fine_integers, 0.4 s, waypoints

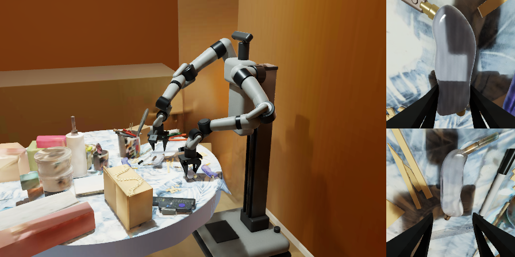R 476 36 63, -1 0 -100, 86 -51 -1, 55. L 387 278 21, 1 1 -100, -100 -6 -1, 41. Camera 908 1767 825, -32 -88 -34, -94 34 0
47588,3554,6300,-27246,-15472,124,5518,38719,27757,2091,-22780,21473,30,4058

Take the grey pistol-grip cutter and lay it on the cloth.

47569,3553,6215,-27246,-15472,131,5654,38533,27638,1670,-22734,21606,78,0
